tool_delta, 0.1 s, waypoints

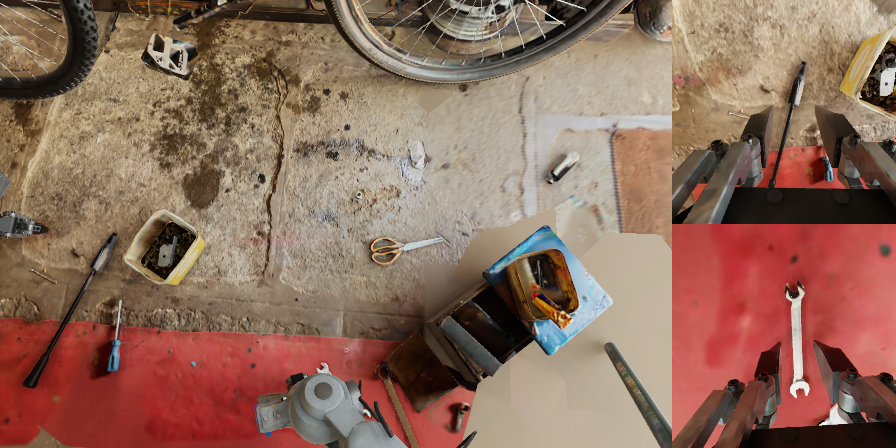R -66 1013 -110, -20 98 -4, -20 0 98, 28. L -521 804 196, 7 99 14, 99 -5 -15, 36. Camera 1028, 2 97 25, 100 -2 0

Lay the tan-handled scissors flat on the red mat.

R500502488500500499541 L500500500500501501499
